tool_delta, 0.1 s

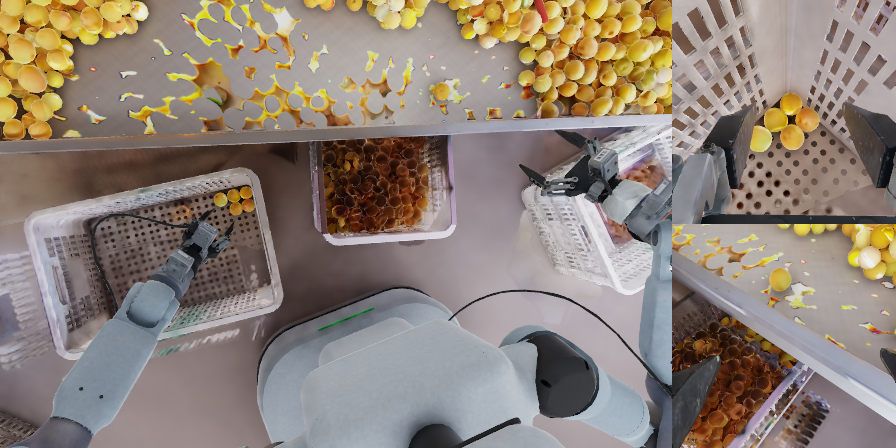R 521 787 143, -54 59 60, 73 -3 68, 101. L -123 1098 5, 39 70 59, 84 0 -55, 56. Camera 1318, 15 99 -1, 99 -15 0

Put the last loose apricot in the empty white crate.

L558517476496501503501
